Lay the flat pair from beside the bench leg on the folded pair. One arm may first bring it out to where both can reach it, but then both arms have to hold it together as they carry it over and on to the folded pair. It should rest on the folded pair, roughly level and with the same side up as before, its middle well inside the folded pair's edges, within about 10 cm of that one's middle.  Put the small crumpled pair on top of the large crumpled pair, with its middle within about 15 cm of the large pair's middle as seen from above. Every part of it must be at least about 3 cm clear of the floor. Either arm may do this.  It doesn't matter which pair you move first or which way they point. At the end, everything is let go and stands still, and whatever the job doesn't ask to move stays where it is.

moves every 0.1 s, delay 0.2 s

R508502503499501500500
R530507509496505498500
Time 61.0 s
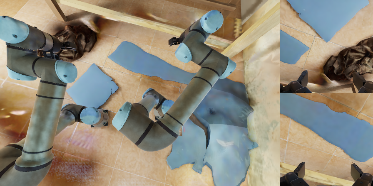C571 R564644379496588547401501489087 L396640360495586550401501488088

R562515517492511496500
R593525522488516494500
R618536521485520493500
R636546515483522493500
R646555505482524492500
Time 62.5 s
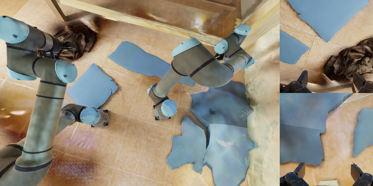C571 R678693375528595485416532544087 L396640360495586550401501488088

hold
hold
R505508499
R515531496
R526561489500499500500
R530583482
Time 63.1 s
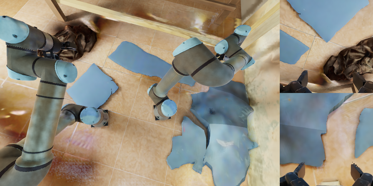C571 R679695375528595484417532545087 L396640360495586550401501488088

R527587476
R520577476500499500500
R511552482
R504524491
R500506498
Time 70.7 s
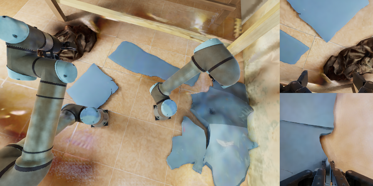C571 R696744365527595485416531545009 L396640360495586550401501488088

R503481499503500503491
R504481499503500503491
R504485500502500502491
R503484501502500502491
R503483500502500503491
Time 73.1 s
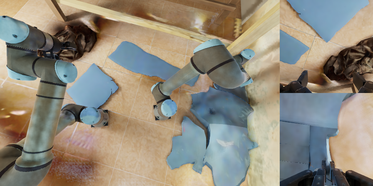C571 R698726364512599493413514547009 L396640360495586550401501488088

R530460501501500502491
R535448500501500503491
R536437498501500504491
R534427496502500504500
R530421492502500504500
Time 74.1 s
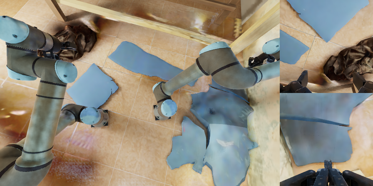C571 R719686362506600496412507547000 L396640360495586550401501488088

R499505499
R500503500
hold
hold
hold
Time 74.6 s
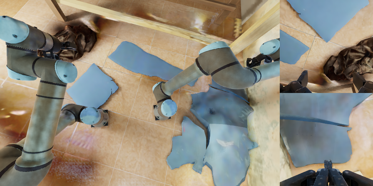C571 R719684362506600496412507547000 L396640360495586550401501488088

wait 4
R500500500500500500532
R500500500500500500532
R500500500500500500530
R500500500500500500517
hold
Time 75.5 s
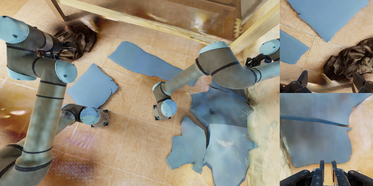C571 R719684362506600496412507547022 L396640360495586550401501488088

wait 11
R499504501
R497514505499499498500
R493530510498499497500
R487544514497499495500
R480553516496499494500
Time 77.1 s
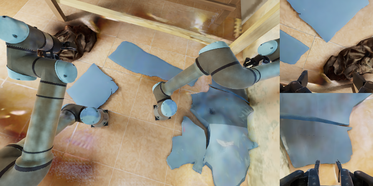C571 R719687363507600496412508547032 L396640360495586550401501488088

R473559516496498492500
R466562515496497492500
R461560512496498491500
R457555508496498492500
R457547504497499492500
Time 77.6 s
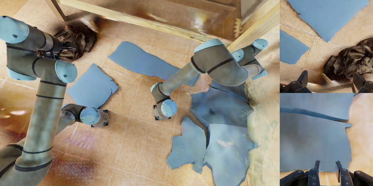C571 R707714370518598490412520543032 L396640360495586550401501488088

R460539501498498493500
R468528500498499494500
R480516499499499497500
R491505499
hold
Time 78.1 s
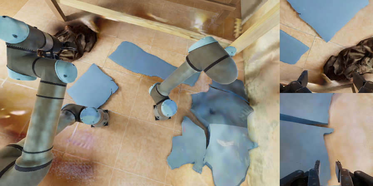C571 R691732372528595486414531540032 L396640360495586550401501488088

hold
hold
hold
hold
hold
hold
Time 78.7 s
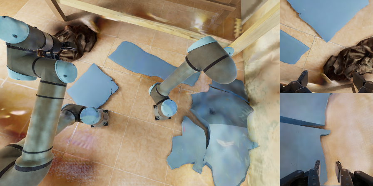C571 R689734371529595486414532540032 L396640360495586550401501488088

hold
R503505500
R505509500
R506513500
R505511500
R504510500
R504509500
R504509500
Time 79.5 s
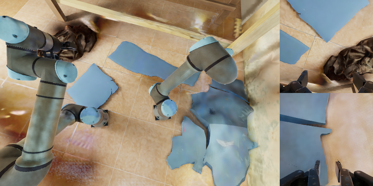C571 R690737371529595486414532540032 L396640360495586550401501488088

R504508500
R503508500
R503507500
R502506500
R502505500
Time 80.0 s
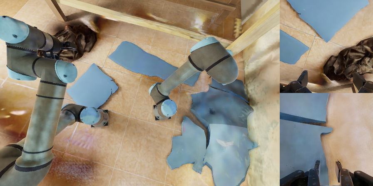C571 R692741371529595486414532540032 L396640360495586550401501488088

R502505501
R502505501
R502505500
R502504500
R502504500
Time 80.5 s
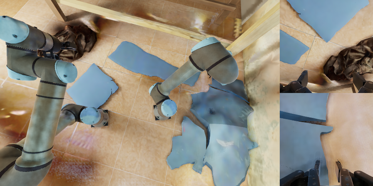C571 R693743371529595486414532540032 L396640360495586550401501488088

R501504500
R501504500
R501504500
R501504500
R502504500
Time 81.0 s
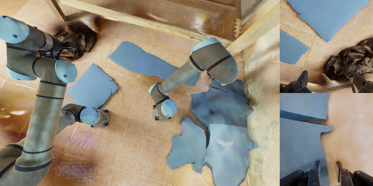C571 R693744371529595486414532540032 L396640360495586550401501488088

R502504500
R502504500
R501504500
R501504500500501500500
R500504500
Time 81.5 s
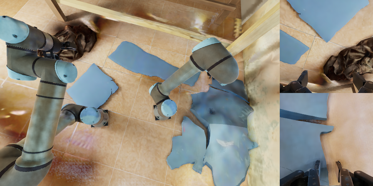C571 R694745371529595486414532540032 L396640360495586550401501488088

R500504500
R499504500
R499503500
R499503500
R499503500
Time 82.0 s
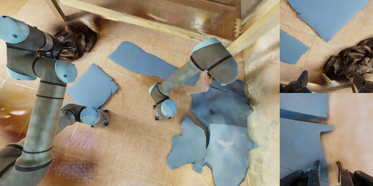C571 R694745371530595487415533541032 L396640360495586550401501488088

R499503500
R499503500
R499504500
R499503500
R499503500
R498503499
R498503499
R498503500
R498503500
R498503500
R499503499
R499503499
R499503500499500501468
R498504500499500501468
R498504500500500501470
R498504500500500501487
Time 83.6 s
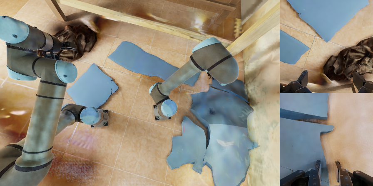C571 R695745371530594486415533541022 L396640360495586550401501488088

R498504500500500501491
R498503500499500501491
R498504499500500500491
R498504499
R498504500
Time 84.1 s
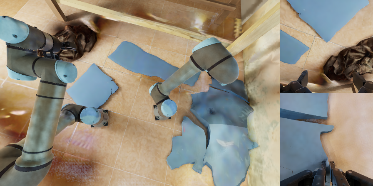C571 R695745371530595486415533541009 L396640360495586550401501488088

R498503500
R498503500
R498503499
R498504499
R498503500
R498503500
R498498499500500503491
R499492499501500505491
R500489499501500505491
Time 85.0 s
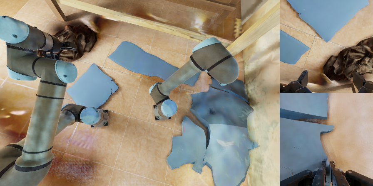C571 R695745371530594487415533541009 L396640360495586550401501488088

R502486500502500504491
R502485500502500503491
R502486500502500503491
R503486501502500503491
R504485500502500504491
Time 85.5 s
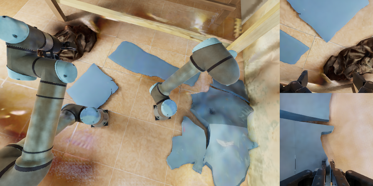C571 R694740371523597489413526542009 L396640360495586550401501488088

R504485500502500504491
R503486500501500504491
R503485500502500504491
R503486500502500503491
R504486499502500503491
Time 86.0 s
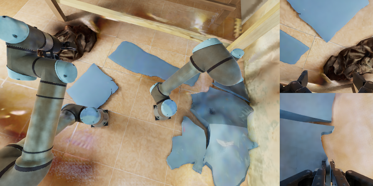C571 R695735371518598491412520542009 L396640360495586550401501488088

R504486500501500503491
R505485500502500504491
R504485500502500503491
R504485499502499503491
R504486499
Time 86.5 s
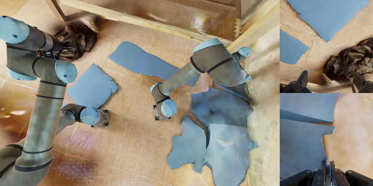C571 R697728370511599494411513543009 L396640360495586550401501488088

R505486499501500502491
R505485500501500502491
R505485500501500503491
R505485499
R506485499501500502491
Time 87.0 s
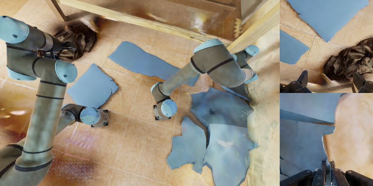C571 R699721370508600496410509543009 L396640360495586550401501488088

R506486499501500502491
R504491500
R502497500
hold
hold
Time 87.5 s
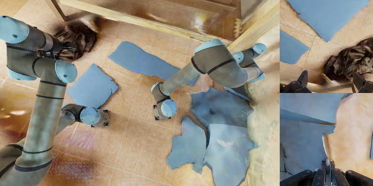C571 R701716370505600497410505543009 L396640360495586550401501488088

hold
hold
hold
hold
hold
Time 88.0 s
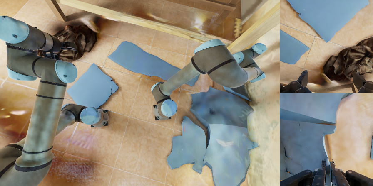C571 R701716370505600497410505542009 L396640360495586550401501488088

hold
R502495499501500501491
R504489499501500502491
R506485498502500503491
R505487499
R506488498
R506488499500500501491
R507486498501500502491
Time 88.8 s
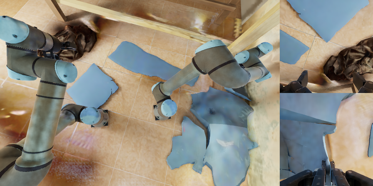C571 R703711369502600499410502543009 L396640360495586550401501488088

R505488499
R506488498
R506487499
R508486498
R506488498
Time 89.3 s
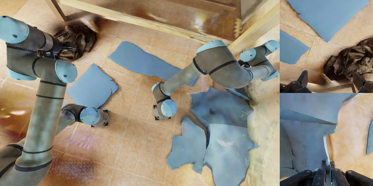C571 R706706368500600500409500543009 L396640360495586550401501488088

R506488498
R506487498
R508485498
R507488498
R506488499
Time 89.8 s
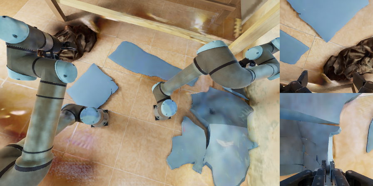C571 R709699368500600500409500543009 L396640360495586550401501488088

R506488498
R507486498
R507488498
R506488499
R506487498
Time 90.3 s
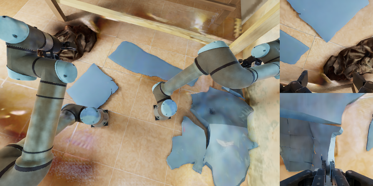C571 R712693367500600500409500543009 L396640360495586550401501488088

R507486498
R507488498
R506488499
R506487499
R507485498
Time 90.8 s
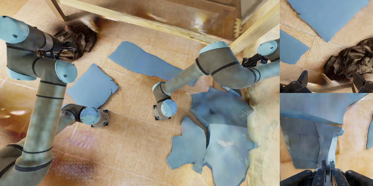C571 R715688366500600500409500543009 L396640360495586550401501488088

R506488498
R505488498
R504487499
R505484499
R504488499
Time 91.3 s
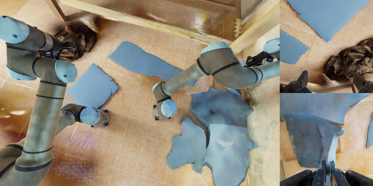C571 R718682365500600500409500543009 L396640360495586550401501488088

R504489499
R504488499
R506485499
R504488499
R503488499
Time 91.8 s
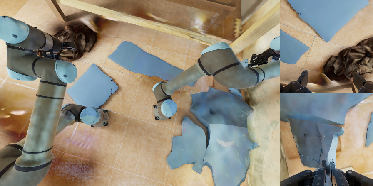C571 R720676365500600500409500543009 L396640360495586550401501488088

R502487499
R503484499
R502489499
R502488500
R502487500
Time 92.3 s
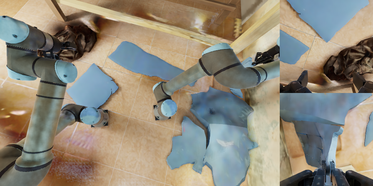C571 R721669365500600500409500543009 L396640360495586550401501488088

R503484500
R501489499
R501489499
R501487499
R502483500
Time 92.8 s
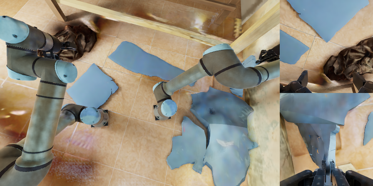C571 R722664364500600500409500543009 L396640360495586550401501488088

R501489500
R500489500
R500487500
R500483500
R500489500
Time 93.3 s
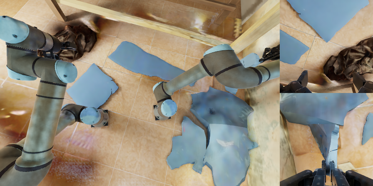C571 R723658364500600500409500543009 L396640360495586550401501488088

R500489500
R500488500
R501483500
R500489500
R500489500
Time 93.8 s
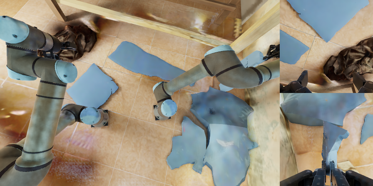C571 R723652364500600500409500543009 L396640360495586550401501488088

R500488499
R501483500
R501489500
R500495500
hold
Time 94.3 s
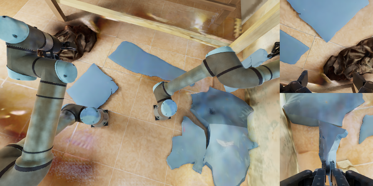C571 R723645364500600500409500543009 L396640360495586550401501488088

hold
R499498500
R499498500
hold
hold
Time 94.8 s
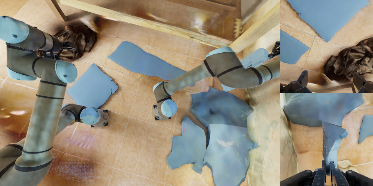C571 R723645364500600500409500543009 L396640360495586550401501488088

hold
R496497501500498500491
R485489503500491500492
R469479505500482500492
R453470507500474500491
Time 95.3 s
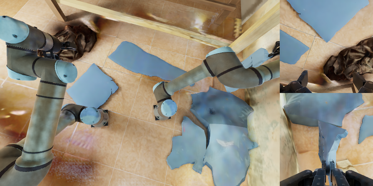C571 R722644364500600500409500541009 L396640360495586550401501488088

R442466507500469500491
R436466505500466500492
R436470503500466500492
R441475501500469499491
R452482500500475499491
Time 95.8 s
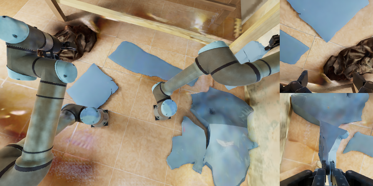C571 R699631367500600500400500498009 L396640360495586550401501488088

R469489499500484499491
R486495499499493500491
R497499500
hold
R501502501
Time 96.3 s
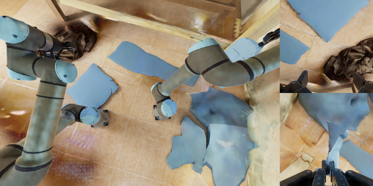C571 R683624367501600500405501469009 L396640360495586550401501488088

hold
hold
hold
hold
R495499500500498500491
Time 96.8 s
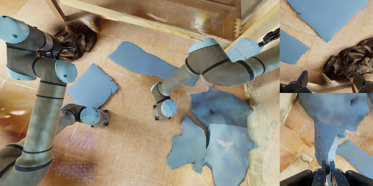C571 R683624367501600500405501469009 L396640360495586550401501488088

R482494499500491500491
R464489497500482500491
R447484495500474500491
R436485493500469501491
R430486491500466501492
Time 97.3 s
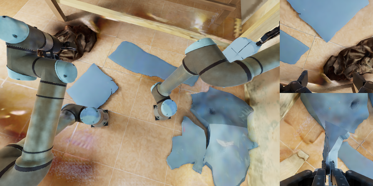C571 R675622366501600500410500456009 L396640360495586550401501488088

R431489489500466500492
R438492488500470500492
R450495489500476500492
R468498493500484500491
R485499497500492500491
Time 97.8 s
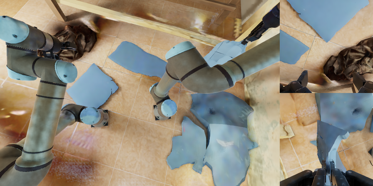C571 R646617362500600500442500418009 L396640360495586550401501488088

R496500499
hold
hold
hold
hold
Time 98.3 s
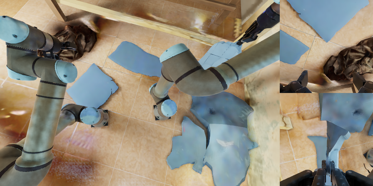C571 R640617361500600500451499413009 L396640360495586550401501488088

hold
R498499503
R490499511500499500491
R478497523500497500491
R464497535500494500491
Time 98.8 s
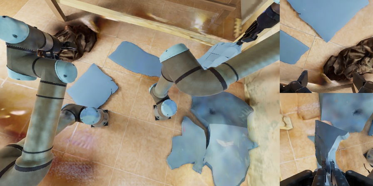C571 R639617361500600500451500413009 L396640360495586550401501488088

R451495544500492500491
R438495549500490500491
R426494550500489500491
R414493549500488500492
R404493545500488500492
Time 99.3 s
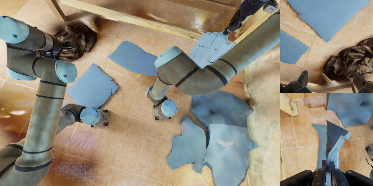C571 R622615376500600500460500408009 L396640360495586550401501488088

R395492539500487500492
R389493529500487500492
R385492519500487500492
R385493508500487500492
R388493498500487500492
